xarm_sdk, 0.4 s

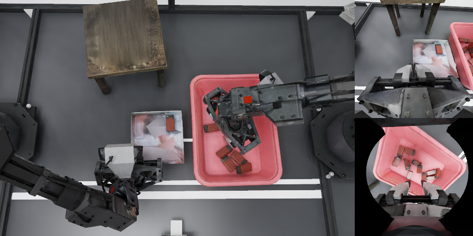R 14 -127 99, 5 -6 -100, -84 -55 -1, 35. L -31 110 53, 75 4 -66, 5 -100 0, 2. Camera -172 0 795, 29 -1 -96, 0 -100 1
right.set_servo_cartesian([13.9, -127.4, 99.4, -179.4, -4.6, -57.0])
right.set_gripper_position(518)
left.set_servo_cartesian([-30.8, 110.0, 53.3, 179.6, -48.6, 3.2])
left.set_gripper_position(25)

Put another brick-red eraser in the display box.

right.set_servo_cartesian([9.4, -143.8, 83.5, -180.3, -6.4, -62.7])
right.set_gripper_position(516)
left.set_servo_cartesian([-30.8, 110.0, 53.4, 179.7, -48.6, 3.1])
left.set_gripper_position(0)
